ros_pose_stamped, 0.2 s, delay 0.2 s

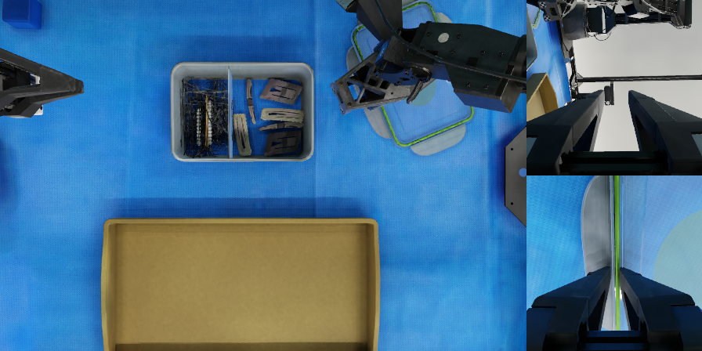R 132 -181 18, 0 0 -100, 38 -92 0, 2. L 96 189 228, 2 -100 0, 0 0 100, 18. Camera 3 0 699, 0 -2 -100, 0 -100 2
right_pose: {position: {x: 0.1317, y: -0.1814, z: 0.0177}, orientation: {x: -0.981, y: -0.196, z: -0.001, w: 0.002}}
right_gripper: {position: 0.0018}
left_pose: {position: {x: 0.0961, y: 0.1886, z: 0.2276}, orientation: {x: 0.706, y: 0.007, z: 0.009, w: 0.708}}
left_gripper: {position: 0.0179}

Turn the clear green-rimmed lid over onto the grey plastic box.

right_pose: {position: {x: 0.1257, y: -0.1712, z: 0.0836}, orientation: {x: -0.970, y: -0.242, z: -0.007, w: 0.012}}
right_gripper: {position: 0.0000}
left_pose: {position: {x: 0.0950, y: 0.1805, z: 0.2137}, orientation: {x: 0.705, y: 0.009, z: 0.006, w: 0.709}}
left_gripper: {position: 0.0337}
